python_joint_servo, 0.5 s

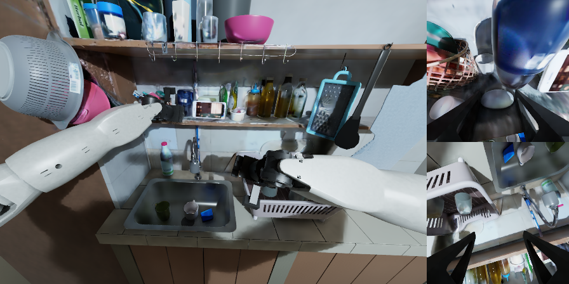R joints -82 -48 79 126 49 -3 82, 567 -66 418, 76 6 -64, 14 95 26, 89. L joints 80 50 -66 -88 93 37 -31, 828 238 540, 91 -15 -38, -18 -98 -3, 65. Torso joints -380. Base. Camera 145 59 742, 90 0 -44, 1 -100 1
right.servo_j([-1.430, -0.833, 1.375, 2.198, 0.857, -0.055, 1.429])
right.gripper.move(0.089)
left.servo_j([1.404, 0.872, -1.148, -1.544, 1.623, 0.654, -0.538])
left.gripper.move(0.065)
torso.move(-0.380)
base.move(0.000, 0.000, 0.000)

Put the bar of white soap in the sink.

right.gripper.move(0.090)
left.servo_j([1.401, 0.878, -1.147, -1.551, 1.623, 0.637, -0.538])
left.gripper.move(0.047)
